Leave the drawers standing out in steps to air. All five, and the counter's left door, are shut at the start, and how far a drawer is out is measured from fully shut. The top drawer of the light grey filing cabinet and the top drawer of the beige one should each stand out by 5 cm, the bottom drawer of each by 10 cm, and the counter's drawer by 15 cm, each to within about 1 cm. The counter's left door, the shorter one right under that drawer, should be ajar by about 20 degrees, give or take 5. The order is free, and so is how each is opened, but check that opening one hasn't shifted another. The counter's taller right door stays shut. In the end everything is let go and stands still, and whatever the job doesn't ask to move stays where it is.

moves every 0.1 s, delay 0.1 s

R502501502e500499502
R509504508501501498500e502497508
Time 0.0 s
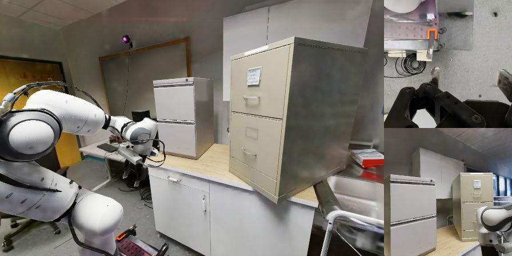C514 R411617429461591485419473552082e397519332

R519510516502502496500e504494517
R533516526503503494500e508490528
R547523534503503491500e512487540
R560529541504503489500e517486553
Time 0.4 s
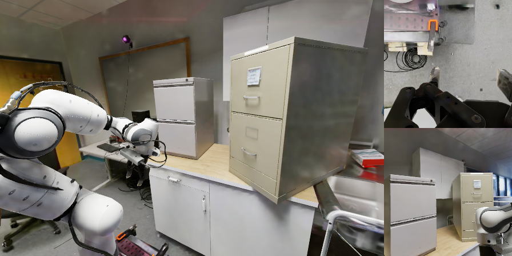C514 R416620434464593490419474553081e398518335

R571535546504503488500e522486563
R579542550504502487500e529488572
R585548552504501486500e535492578
R589553552505500486500e542497582
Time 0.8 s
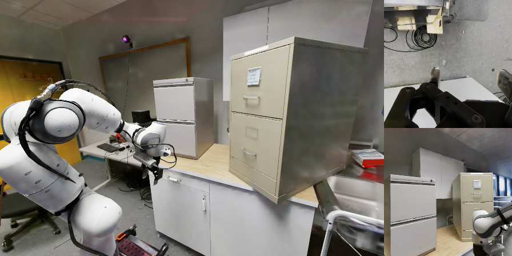C514 R435629447476597499419481556081e403514349

R591558551505499485500e548504582
R591563549506498486500e554512581
R588567546506497486500e558520578
R585569542507496487500e561527573
